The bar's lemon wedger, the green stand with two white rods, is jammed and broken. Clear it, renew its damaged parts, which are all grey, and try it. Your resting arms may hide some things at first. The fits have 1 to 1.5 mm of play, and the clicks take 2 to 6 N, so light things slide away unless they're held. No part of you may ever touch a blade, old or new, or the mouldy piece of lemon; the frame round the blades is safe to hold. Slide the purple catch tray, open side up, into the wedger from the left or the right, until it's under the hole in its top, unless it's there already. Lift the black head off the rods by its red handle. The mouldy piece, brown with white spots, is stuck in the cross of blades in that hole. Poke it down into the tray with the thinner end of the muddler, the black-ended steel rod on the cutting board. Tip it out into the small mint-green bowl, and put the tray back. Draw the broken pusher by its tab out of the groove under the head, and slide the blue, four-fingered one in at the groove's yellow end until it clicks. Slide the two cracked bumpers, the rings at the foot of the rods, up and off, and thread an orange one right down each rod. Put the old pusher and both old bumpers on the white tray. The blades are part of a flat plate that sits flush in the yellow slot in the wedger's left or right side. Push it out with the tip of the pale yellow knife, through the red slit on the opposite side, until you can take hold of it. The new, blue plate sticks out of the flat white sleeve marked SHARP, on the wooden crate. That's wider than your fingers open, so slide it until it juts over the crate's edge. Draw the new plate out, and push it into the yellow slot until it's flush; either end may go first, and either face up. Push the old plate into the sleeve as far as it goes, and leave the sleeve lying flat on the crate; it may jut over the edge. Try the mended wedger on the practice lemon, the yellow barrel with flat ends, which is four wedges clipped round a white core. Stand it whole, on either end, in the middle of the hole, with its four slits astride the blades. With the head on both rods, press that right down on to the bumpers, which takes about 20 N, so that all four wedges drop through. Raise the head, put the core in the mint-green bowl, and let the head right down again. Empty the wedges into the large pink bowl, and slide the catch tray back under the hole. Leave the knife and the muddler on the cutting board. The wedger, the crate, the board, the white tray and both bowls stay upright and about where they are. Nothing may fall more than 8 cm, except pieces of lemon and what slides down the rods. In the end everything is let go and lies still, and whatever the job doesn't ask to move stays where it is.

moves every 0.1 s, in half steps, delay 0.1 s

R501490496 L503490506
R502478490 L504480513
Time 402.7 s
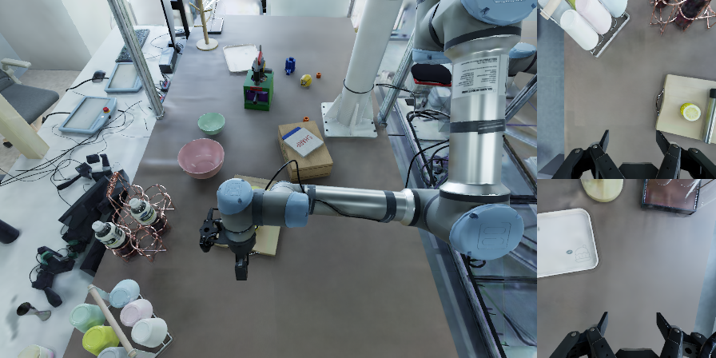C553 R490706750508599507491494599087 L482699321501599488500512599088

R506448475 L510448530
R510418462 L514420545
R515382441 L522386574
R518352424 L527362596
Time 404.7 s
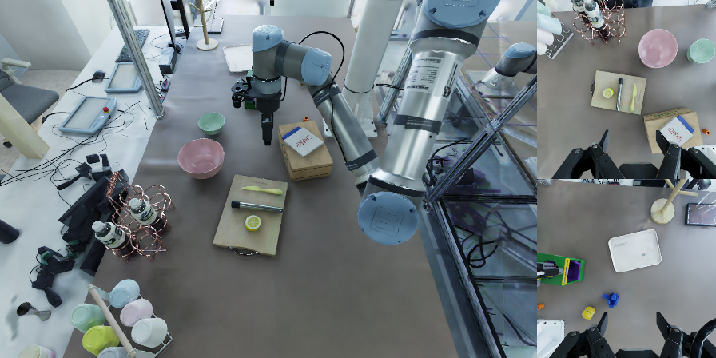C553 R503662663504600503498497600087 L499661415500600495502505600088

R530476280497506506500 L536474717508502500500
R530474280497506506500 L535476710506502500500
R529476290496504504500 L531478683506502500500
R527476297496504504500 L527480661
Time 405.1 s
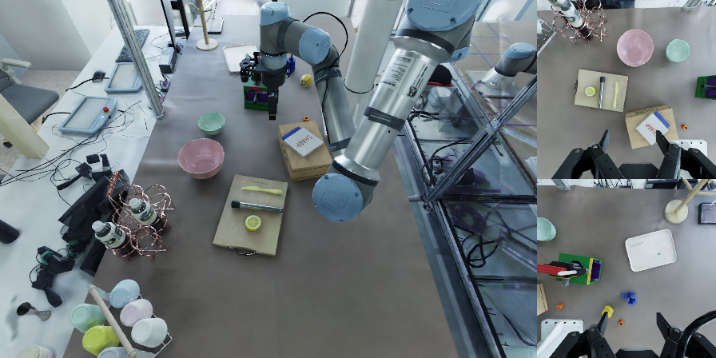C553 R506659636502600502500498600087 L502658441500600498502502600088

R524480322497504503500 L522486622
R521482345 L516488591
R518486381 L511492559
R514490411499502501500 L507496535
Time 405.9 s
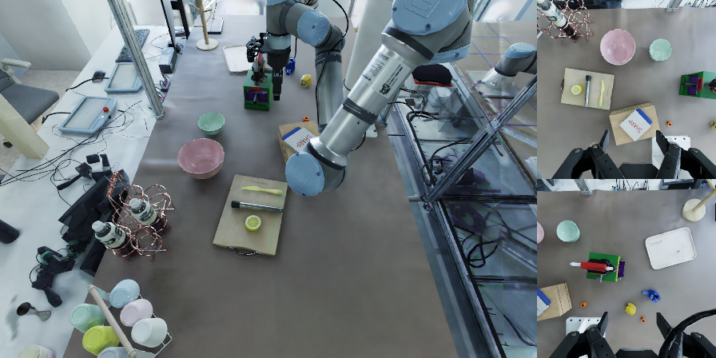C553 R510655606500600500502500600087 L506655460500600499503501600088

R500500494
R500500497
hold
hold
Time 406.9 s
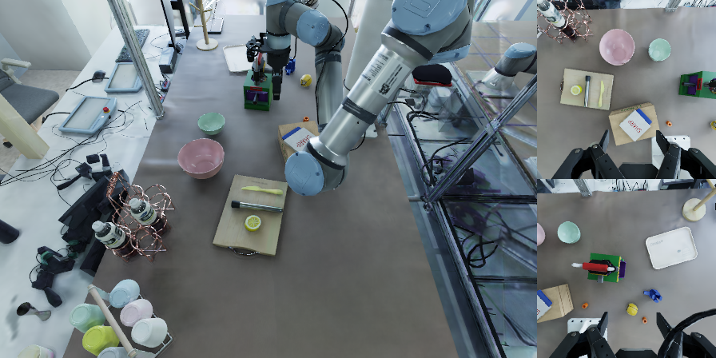C553 R510656605499600500504500600084 L505656461500600499504501600082

R488552448469552522464 L444524600500546500479
R491560433459566527480 L431530630500558500494
R505554419443578522500 L422534658500570500500
R518546412433586518500 L418538679500578500500
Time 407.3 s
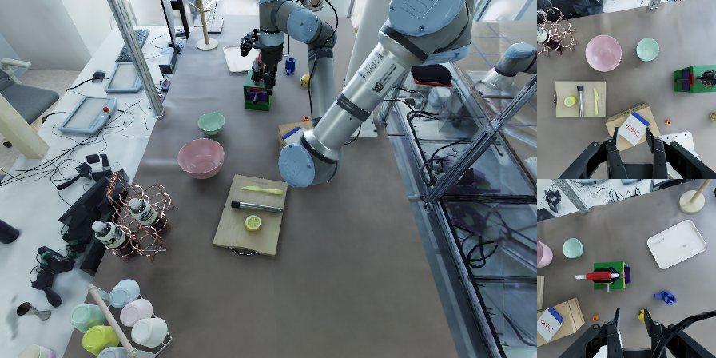C553 R508662599490599490523512597047 L499658471500600499521501598055

R536524414424588508500 L422536694500584500500
R552506416415588499500 L426534704499586499500
R566482424410586488500 L436530712499588499500
R577466433407582479500 L444526714499588499500
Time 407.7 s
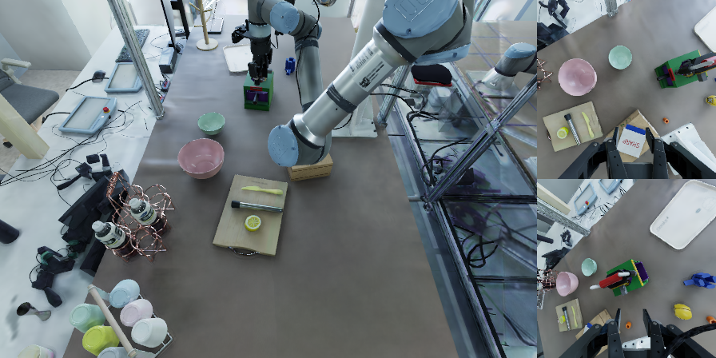C553 R511666589476592468553540575044 L490663493500600499552501585055

R584446446404576468500 L454522719500590500500
R591430456404572460500 L461518720500590500500
R595414468404566451500 L473514723501592499500
R596402478404560445500 L481508723501592499500
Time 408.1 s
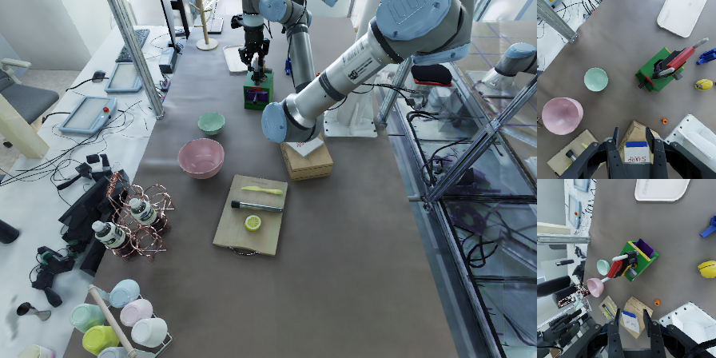C553 R520662581470577443577555534044 L483666519500600499579501561055

R595392491406554438500 L492502723501592499500
R593386501407548434500 L501498721501592499500
R586388511416540434500 L510494704503586500500
R578392516423534436500 L515490690501580501500
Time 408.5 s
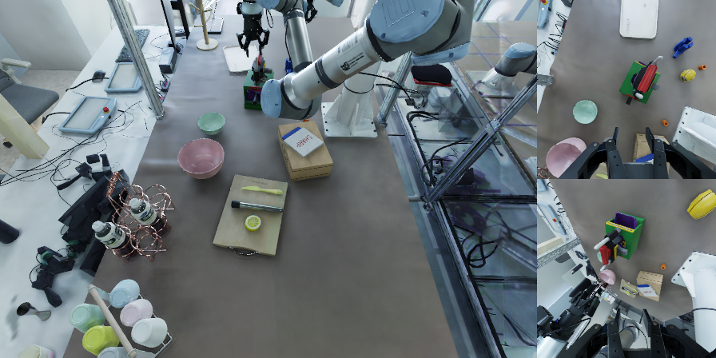C553 R532650579470557424592540494044 L482667546500600499596500527055

R563404519437526444500 L518488659501568501500
R552416522447520451500 L519488636501558501500
R538436519461514463500 L516500602500544500500
R528452514471510473500 L513512576500532500500
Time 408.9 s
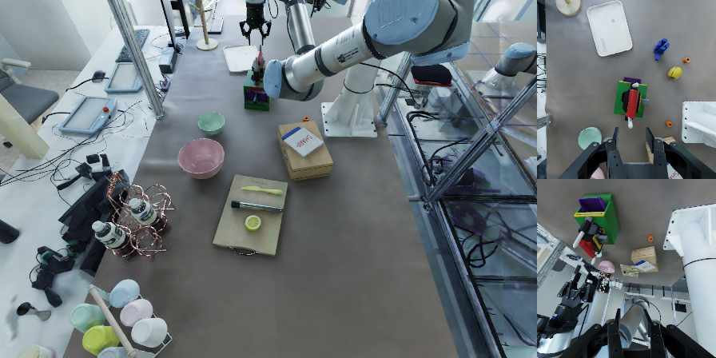C553 R540638581472541413596512475044 L483666566500600499600500497055

R518468510480506483500 L509524550500522500500
R511480506490502490500 L507530530500512500500
R506488503494502494500 L504526516501508499500
R503494503 L503518509
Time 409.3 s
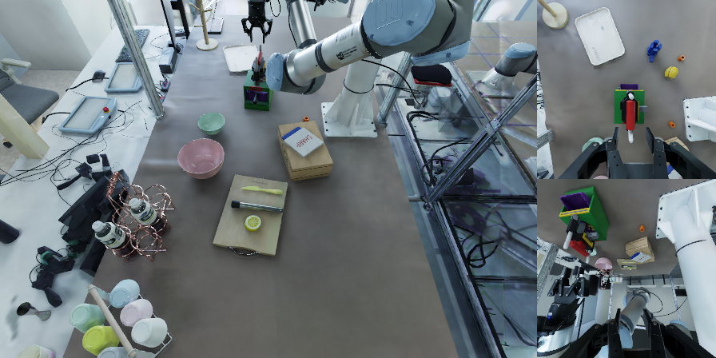C553 R542634582473535410596501471044 L485668573500600499599500487055

R501496501 L501510504
L501508501
L500506500
L500504500
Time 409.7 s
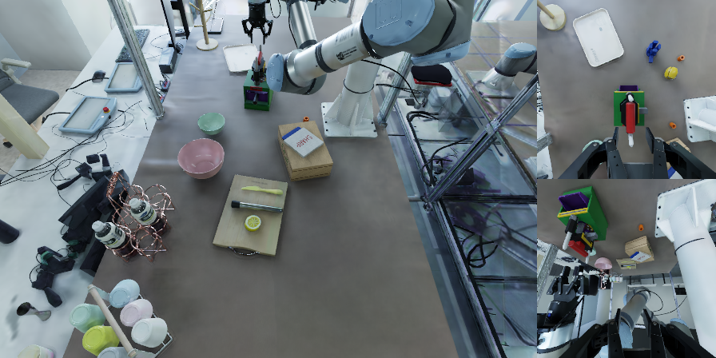C553 R543633583473534410596500471044 L485669574500600500599500485055

hold
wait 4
L500510500
L500522500
L500544500
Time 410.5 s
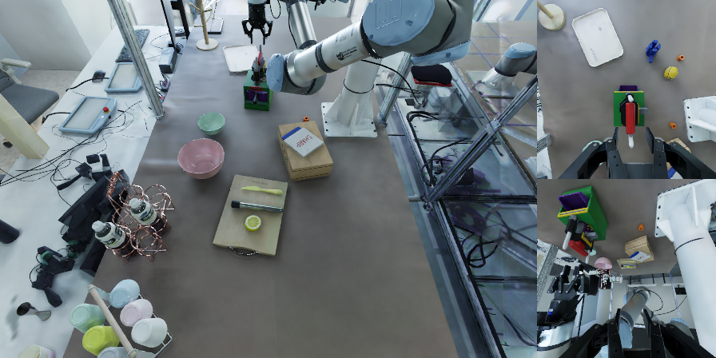C553 R543633583473534410596500471044 L485670574501600500599499485055

L500562500
L500576500
L500584500
L501588499
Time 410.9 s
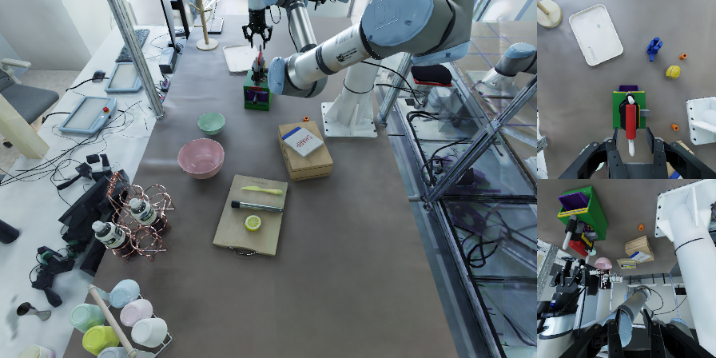C553 R543633583473534410596500471044 L485676574501600500599499485055

L501590499
L501578499
L500564500
L500544500499498501460
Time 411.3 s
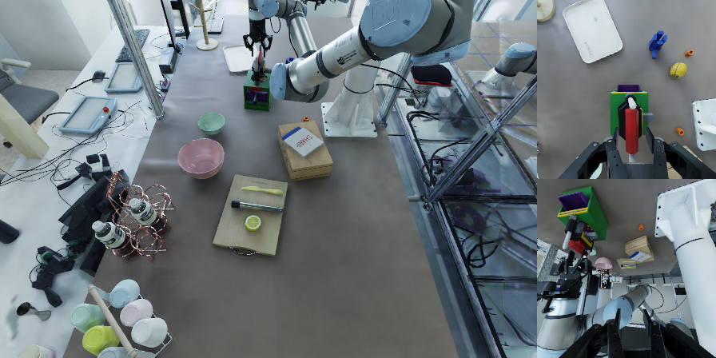C553 R543633583473534410596500471044 L485687574501600500599499485055

L500526500499498501460
L500514500499498501460
L500506500
L500502500500500500460
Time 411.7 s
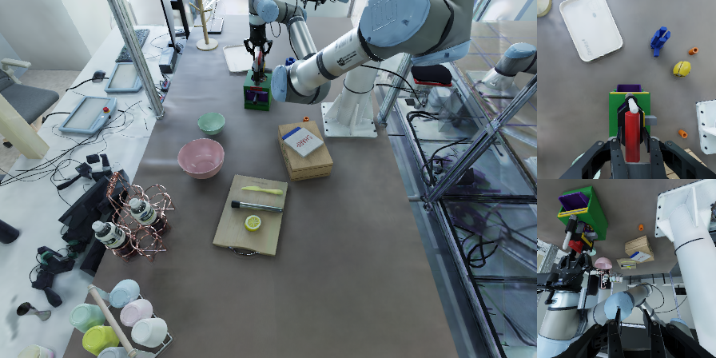C553 R543633583473534410596500471044 L485691574500600500599500485036

L500502500500500500472
L500502500500500500473
L500500500500500500473
L500488500500500500473
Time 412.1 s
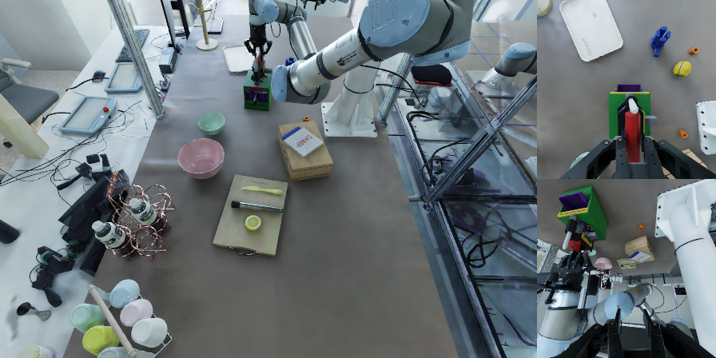C553 R543633583473534410596500471044 L485691574500600499599500486027

L500476500
L500444500
L500414500
L499386501
L497370503
L497362503
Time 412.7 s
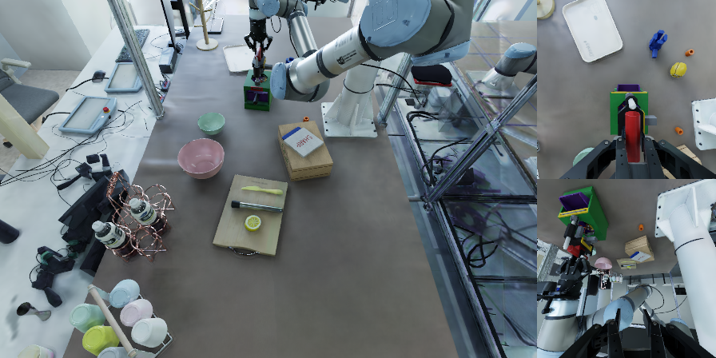C553 R543633583473534410596500471044 L486683573500600499599499486027

L497358503
L499356501
L499356501
L497362500
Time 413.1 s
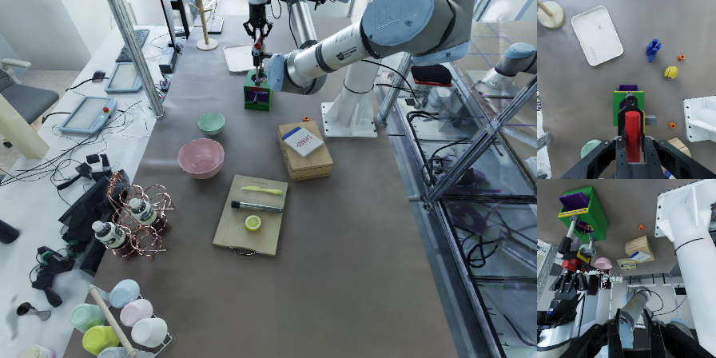C553 R543633583473534410596500471044 L486668574500600499599499486027

L497366500
L499394496507494501490
L500418494511488503490
L506446483523472503490
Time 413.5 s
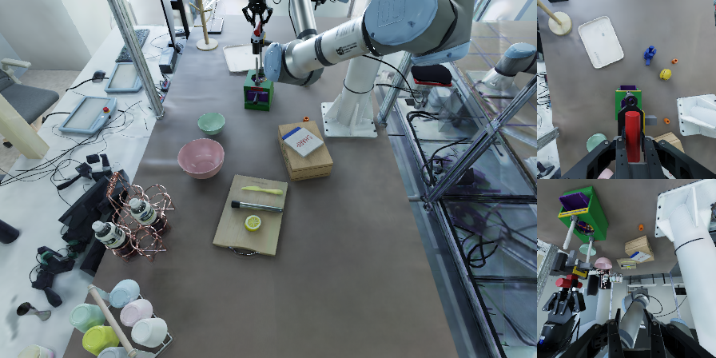C553 R543633583473534410596500471044 L486654573500600500599500486027

L510468473533458502490
L519482456545442498490
L526486444557430492490
L522492448562424486490
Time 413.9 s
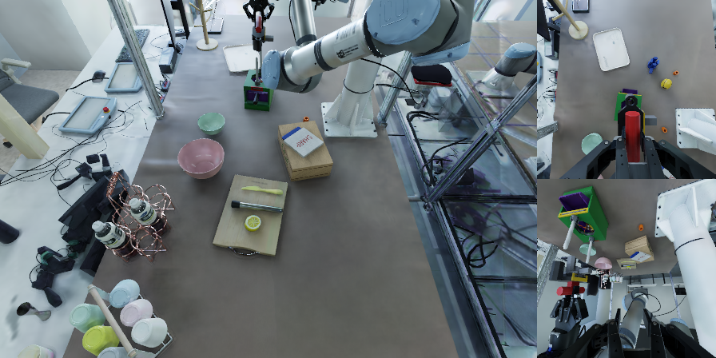C553 R543633583473534410596500471044 L487649571499599512600501502027

L516498453567420479490
R493500490 L512502458568422472490
R486500480 L510504459568424464490
R464500452 L522498442571426453490
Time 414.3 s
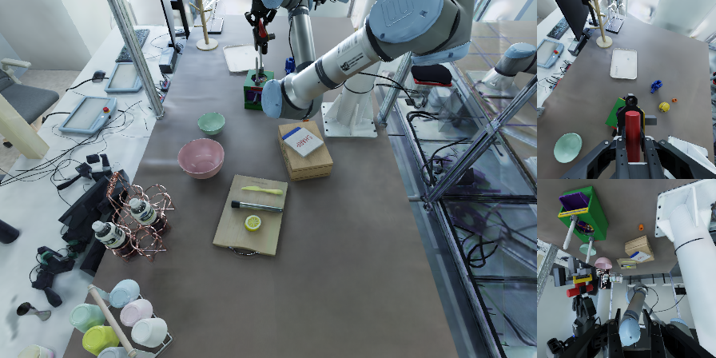C553 R542633582473534410596500471044 L489650566498593537594489533027

R446500425 L536490425574428441490
R423500396 L557482399570436431490
R406500373 L575474376567442426490
R406498373 L590468358557454421490
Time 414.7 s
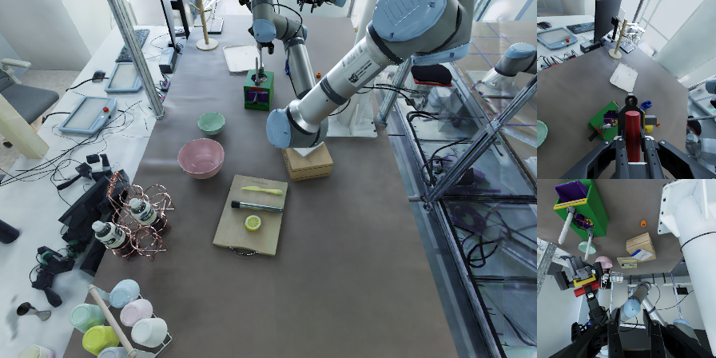C553 R537633575473534410596500471044 L492651558501578563574457552027

R412498379 L599466350550464420490
R430496403 L597468354542474420490
R447498426 L590472361536480420490
R465498453 L576478380529488427490
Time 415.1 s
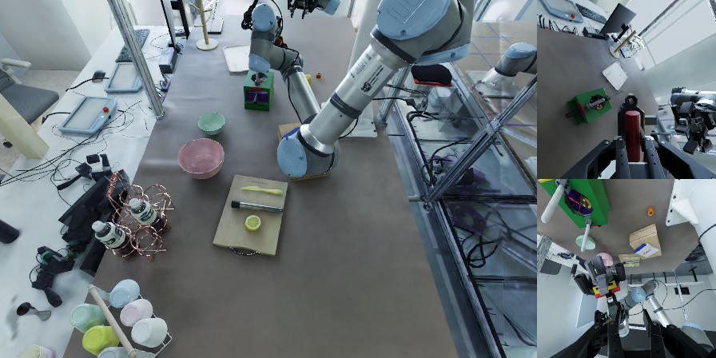C553 R527633560473534410596500471044 L503648542511559580545425549027

R478500472 L563484396522492434490
R489500486 L545492420516496448490
R493500493 L532496438510498462490
R497500497 L519498459506500475490
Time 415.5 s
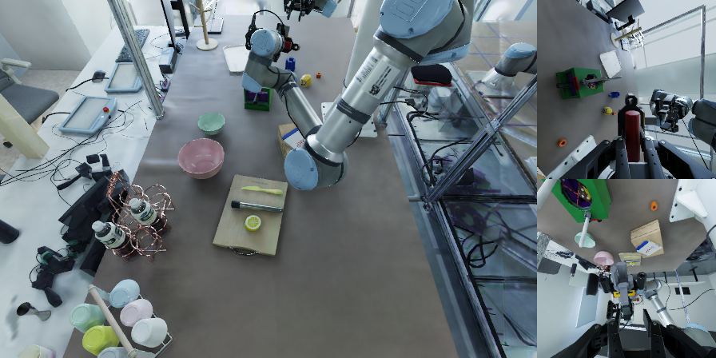C553 R523633556473534410596500471044 L511646529523545586520411542027

L510498476503500486490
L503498486501500493490
L501498493
L499496496
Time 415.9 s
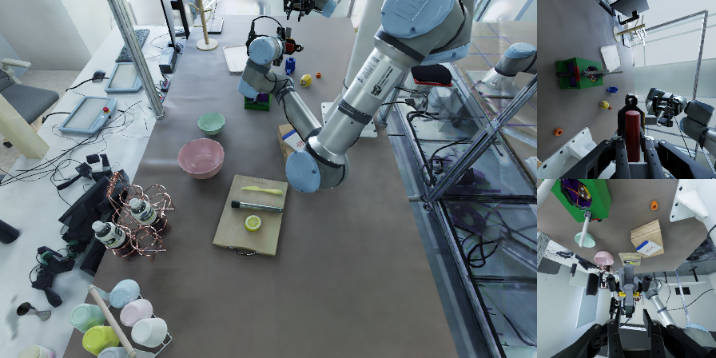C553 R523633556473534410596500471044 L513646526526542587512409540027

L497496497
L499496499
hold
hold
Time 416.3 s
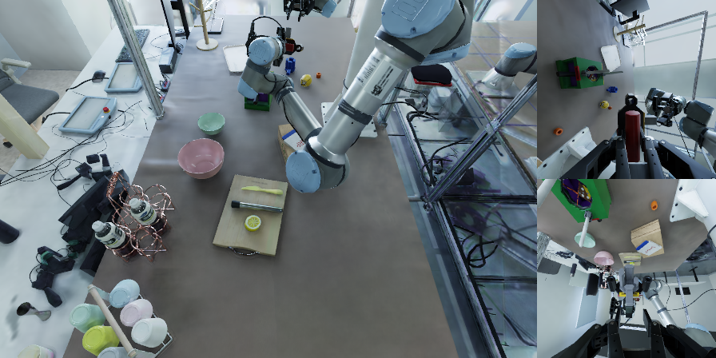C553 R523633556473534410596500471044 L513646525526542587512409540027

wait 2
R497504491
R493508482
R485518462
R478526443
R475530438
R475530435
